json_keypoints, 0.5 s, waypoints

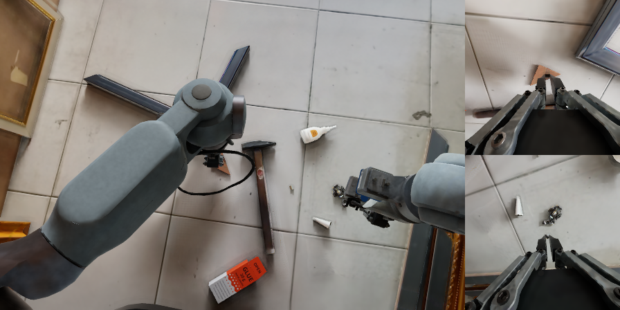R 324 -267 49, -1 0 -100, 98 -18 -1, 8. L 386 77 28, -1 1 -100, 99 12 -1, 10. Camera 248 0 737, 20 6 -98, 17 -99 -2
{"right": {"points": [324.8, -266.8, 168.7, 310.4, -264.3, 48.8, 337.9, -269.2, 48.6]}, "left": {"points": [387.8, 75.7, 148.4, 401.5, 78.4, 28.2, 371.3, 74.8, 28.5]}}

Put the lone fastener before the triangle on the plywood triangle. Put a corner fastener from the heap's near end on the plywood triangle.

{"right": {"points": [325.2, -266.6, 169.1, 313.4, -263.5, 49.1, 337.2, -268.1, 49.1]}, "left": {"points": [389.6, 75.9, 149.3, 402.2, 77.5, 29.2, 375.8, 74.3, 29.3]}}
